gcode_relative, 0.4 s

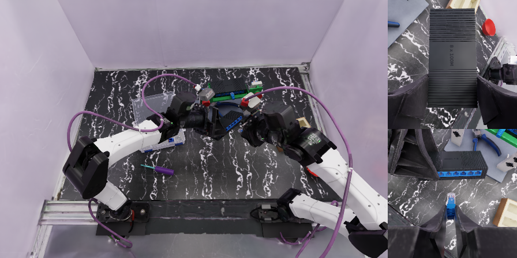R 209 -138 254, 63 48 -61, 64 -77 5, 12. L 262 -55 189, 32 -83 -46, -61 -55 57, 65. Camera -186 13 939, 51 2 -86, 1 -100 -2

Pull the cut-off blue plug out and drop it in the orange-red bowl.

T1 G91 G1 X-4.1 Y-51.2 Z-26.8 A-0.6 B2.2 C-8.6 S0.0
T2 G91 G1 X-0.4 Y0.1 Z-0.1 A0.0 B0.0 C0.0 S49.7
